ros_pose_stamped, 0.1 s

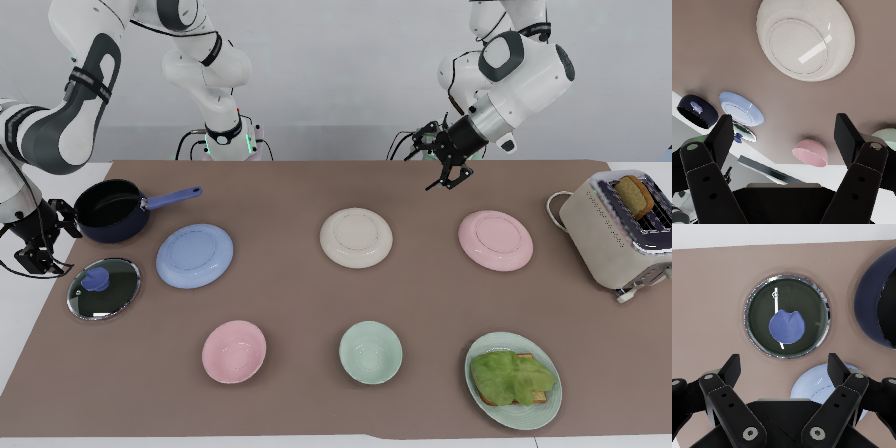R 617 -599 170, 1 2 -100, -100 5 -1, 88. L 446 155 240, 4 -62 -78, 71 56 -41, 78. Camera 1054 -38 886, -59 1 -81, 1 100 1
right_pose: {position: {x: 0.6167, y: -0.5988, z: 0.1702}, orientation: {x: -0.688, y: 0.725, z: 0.002, w: 0.012}}
right_gripper: {position: 0.0876}
left_pose: {position: {x: 0.4463, y: 0.1552, z: 0.2404}, orientation: {x: 0.359, y: 0.872, z: -0.298, w: 0.147}}
left_gripper: {position: 0.0783}

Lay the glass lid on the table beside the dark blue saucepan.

right_pose: {position: {x: 0.6130, y: -0.6015, z: 0.1743}, orientation: {x: -0.686, y: 0.728, z: 0.001, w: 0.000}}
left_pose: {position: {x: 0.4465, y: 0.1552, z: 0.2404}, orientation: {x: 0.359, y: 0.873, z: -0.297, w: 0.146}}
left_gripper: {position: 0.0782}
